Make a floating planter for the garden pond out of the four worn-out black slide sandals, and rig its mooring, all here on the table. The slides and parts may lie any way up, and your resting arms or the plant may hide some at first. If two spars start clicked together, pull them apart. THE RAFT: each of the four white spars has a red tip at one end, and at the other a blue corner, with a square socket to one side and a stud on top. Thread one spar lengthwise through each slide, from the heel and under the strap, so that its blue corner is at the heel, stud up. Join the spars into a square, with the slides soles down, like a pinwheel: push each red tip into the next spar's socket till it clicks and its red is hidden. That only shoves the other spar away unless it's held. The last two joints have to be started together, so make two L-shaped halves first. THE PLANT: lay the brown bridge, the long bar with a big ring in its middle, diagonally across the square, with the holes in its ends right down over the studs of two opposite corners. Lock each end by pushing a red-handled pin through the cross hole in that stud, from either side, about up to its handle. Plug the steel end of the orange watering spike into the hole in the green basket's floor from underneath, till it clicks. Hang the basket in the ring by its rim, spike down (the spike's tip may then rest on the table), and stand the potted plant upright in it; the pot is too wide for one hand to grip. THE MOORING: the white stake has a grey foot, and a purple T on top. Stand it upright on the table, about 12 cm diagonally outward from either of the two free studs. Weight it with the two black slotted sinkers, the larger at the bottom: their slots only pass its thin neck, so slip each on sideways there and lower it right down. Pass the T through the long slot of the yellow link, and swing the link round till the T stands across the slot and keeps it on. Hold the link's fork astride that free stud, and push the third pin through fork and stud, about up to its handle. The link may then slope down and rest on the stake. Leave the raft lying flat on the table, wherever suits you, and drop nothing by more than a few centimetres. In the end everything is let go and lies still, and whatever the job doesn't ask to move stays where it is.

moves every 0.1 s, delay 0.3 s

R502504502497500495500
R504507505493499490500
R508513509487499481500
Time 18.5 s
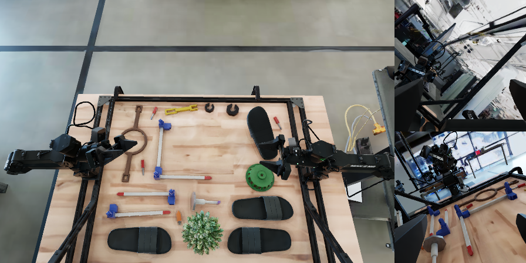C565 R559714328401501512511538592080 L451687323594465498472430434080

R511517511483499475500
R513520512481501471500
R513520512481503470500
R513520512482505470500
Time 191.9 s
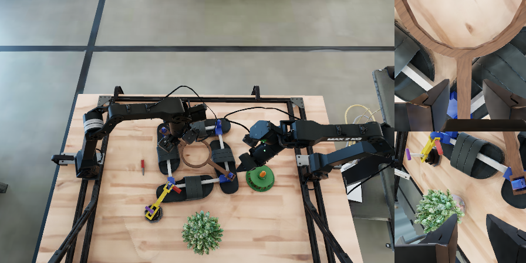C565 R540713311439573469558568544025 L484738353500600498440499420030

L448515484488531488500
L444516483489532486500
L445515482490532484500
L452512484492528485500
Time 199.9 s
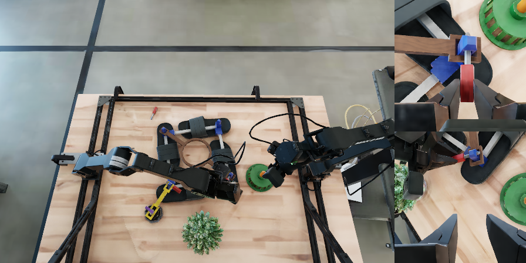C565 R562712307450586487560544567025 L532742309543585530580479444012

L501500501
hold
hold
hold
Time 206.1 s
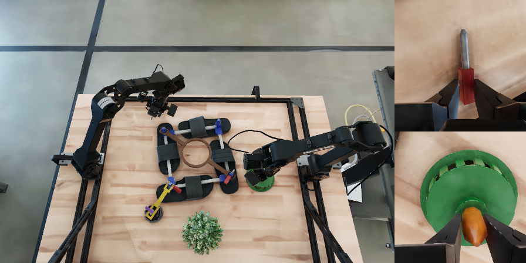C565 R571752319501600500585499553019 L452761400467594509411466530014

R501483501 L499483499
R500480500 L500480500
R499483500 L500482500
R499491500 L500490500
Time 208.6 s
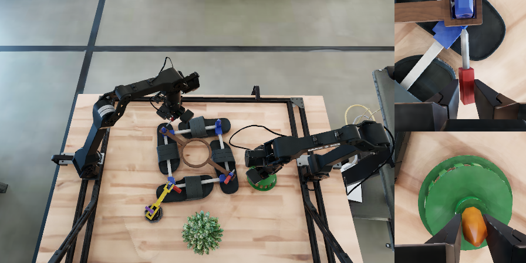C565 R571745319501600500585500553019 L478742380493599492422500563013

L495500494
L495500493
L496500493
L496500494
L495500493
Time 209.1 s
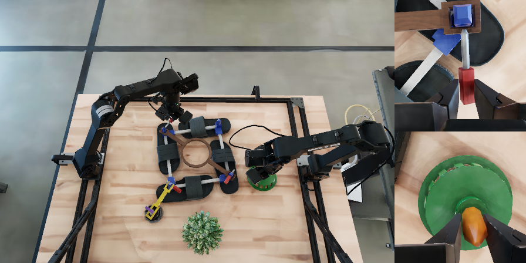C565 R571745319501600500585500553019 L477742378493599491422500563013

L494500492
L494500491
L494500491
L494500490
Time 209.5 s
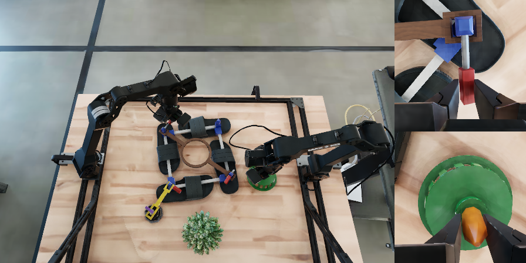C565 R571745319501600500585500553019 L475742375493599491422500563013

L494500491
L495500492
L496500495
L499499498
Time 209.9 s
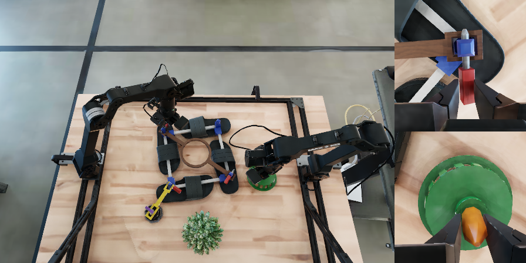C565 R571745319501600500585500553019 L472742372493599491422500563013

hold
hold
R495492499502503504490 L500500500500500500514
R490484498504506509490 L500500500500500500514
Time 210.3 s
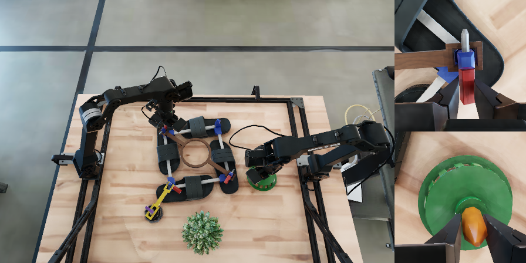C565 R571745319501600500585500553019 L471742370493599491422500563013

R481469496506513518490 L500500500500500500512
R475459495508517524490
R471455494507519528490 L500489500
R470455494506518530490 L500478500
R470463494505517531490 L503472495499501496508
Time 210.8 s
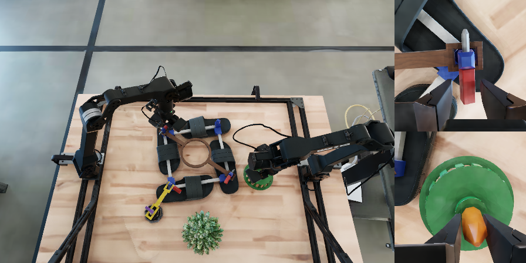C565 R564734317480597510590515540019 L471742370493599491422500563026

R470469494504517532490 L505473490498502493508
R470480493501516533490 L513478476496506483505
R471487494500515534490 L518483465494509474500
R471494494498513534490 L523485458493511468500
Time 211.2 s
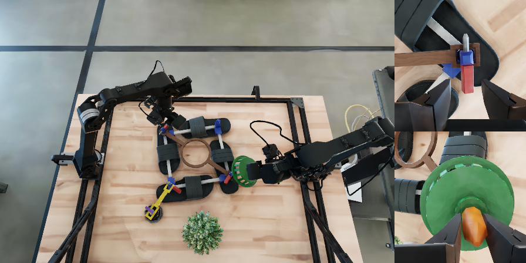C565 R551720315445579527584550522019 L472733368497599490423504563033

R471496494498511535490 L525484455494512466500
R471497494497509535490 L525483453496511465500
R472496494496507535490 L525482453498510464500
R476496494496504531490 L524482454499509464500
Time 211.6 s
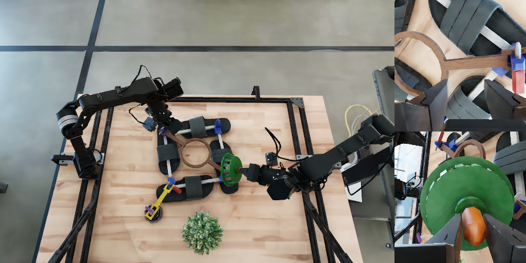C565 R539716312420546538553584509019 L480726353534592479441538571033

R480497496497503527490 L523482454500508464500
R486497497498502519490 L523481454502506464500
R491498498498501513490 L523480455502504463500
R496501499499500505490 L523479455503503463500
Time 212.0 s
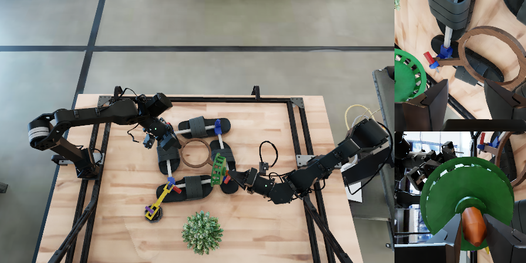C565 R529715309410510542512599502019 L490719334571564471476561576033

L522479455504501463500
L518481461504499468500
L515485466503498473500
L511489477502498480500
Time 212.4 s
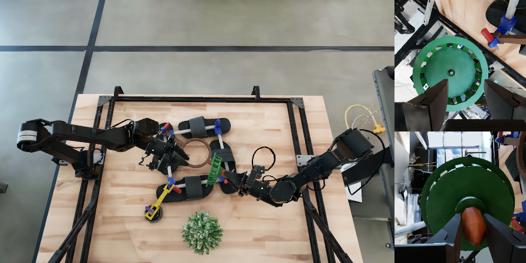C565 R526715309410501543501600501019 L500710313594518469515559579033

L507493485502499487500
L504495494501499493500
L501498498
hold
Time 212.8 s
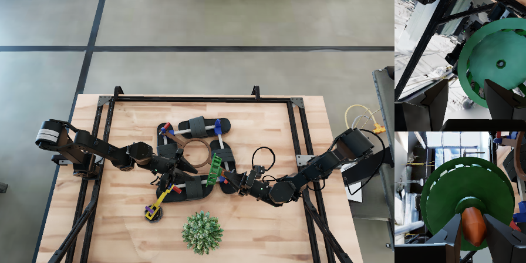C565 R526715309410501543501600501019 L504707305596496471527552581033

hold
hold
hold
L508501497499496499500
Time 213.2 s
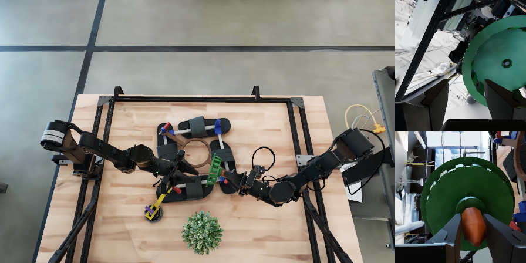C565 R526715309410501543501600501019 L504707304596494471528551582033

L517500494498492498500
L520499494498493498500
L518498496499496498500
L516499496
L515498497
L509498499500500500467
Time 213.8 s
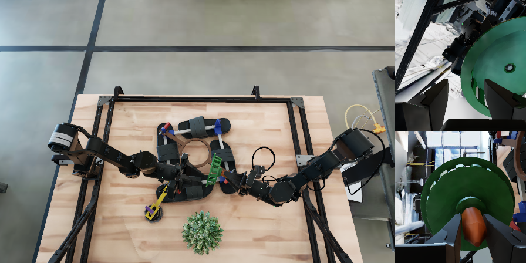C565 R526715309410501543501600501019 L511707302597491479522552583033

L503499500500500500467
L500501500500500500480
L500501500500499500488
L500500500500500500488
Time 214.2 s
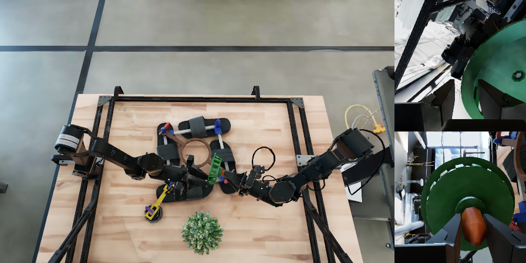C565 R526715309410501543501600501019 L515707301598491480522552583013

L500500500500500500488
hold
hold
hold
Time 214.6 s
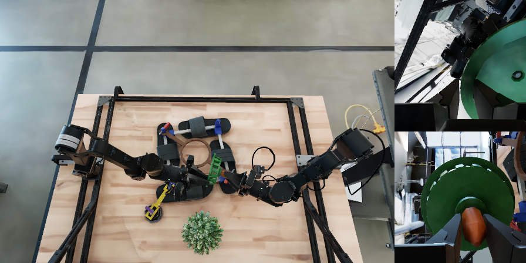C565 R526715309410501543501600501019 L515707301598491480522552583013

hold
R500500500501500500518
R500499500500500500518
R500500501500500500515
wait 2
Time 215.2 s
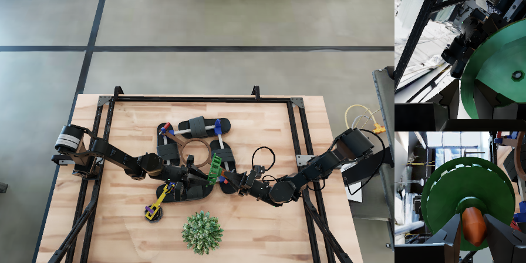C565 R526714309410500543501600501033 L515707301598491480522552583013

hold
hold
R506501496
R513501493
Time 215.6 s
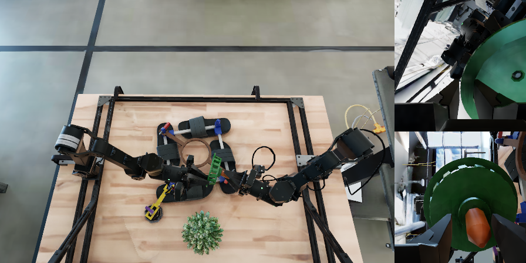C565 R526714309410500543501600501035 L515707301598491480522552583013

R520501490
R523501490
R518500492 L499503503501500506490
R513500494 L499506507503499512490
R507500498 L498510513506499521490
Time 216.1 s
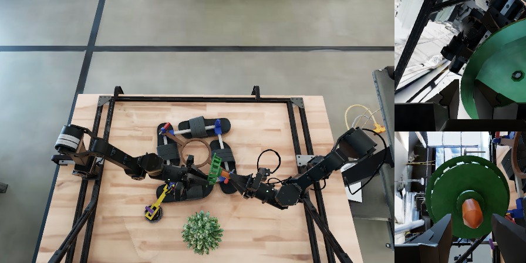C565 R533715305410500543501600501035 L515707301598491480522552583013

R502500499 L496514516508499528490
L495516520510499532490
L494517520510499533490
L493515520510500533490
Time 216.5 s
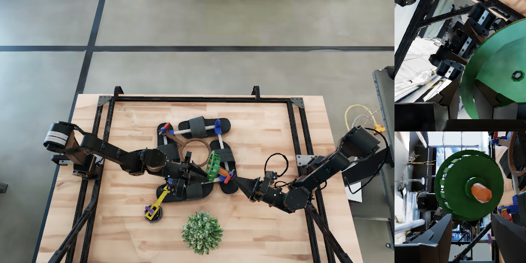C565 R536714304410500543501600501035 L514711306596519482506550587013

L493515520509500534490
L493516520509500534490
L493515521509500534490
L493515521509501534490
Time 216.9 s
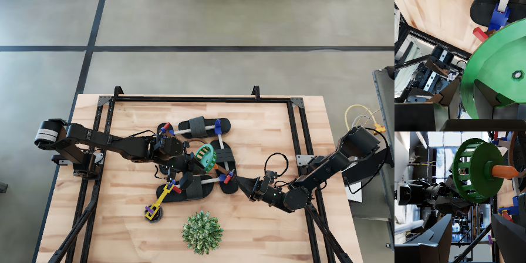C565 R536714304410500543501600501035 L511717314577562488486535593013

L493514521508501533490
L493512518507501529490
L493511515506501525490
L496507511504501517490
